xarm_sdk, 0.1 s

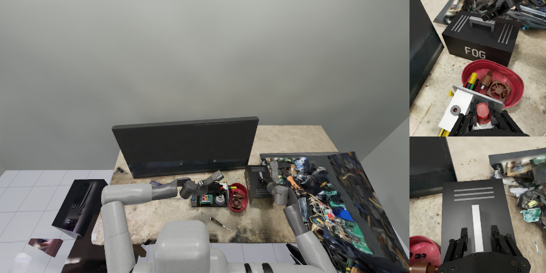R 512 -426 165, 77 -2 -64, -2 -100 0, 38. L 435 -160 186, 34 -75 -57, -91 -41 0, 19. Camera -82 -40 1149, 70 -2 -72, -2 -100 1
right.set_servo_cartesian([511.7, -425.7, 164.9, 179.6, -50.0, -0.8])
right.set_gripper_position(441)
left.set_servo_cartesian([434.5, -159.9, 186.4, 179.9, -54.9, -65.6])
left.set_gripper_position(218)

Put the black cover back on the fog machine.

right.set_servo_cartesian([514.1, -424.9, 161.1, 179.6, -50.0, -0.8])
right.set_gripper_position(428)
left.set_servo_cartesian([433.7, -159.1, 170.2, 179.7, -54.7, -65.4])
left.set_gripper_position(0)
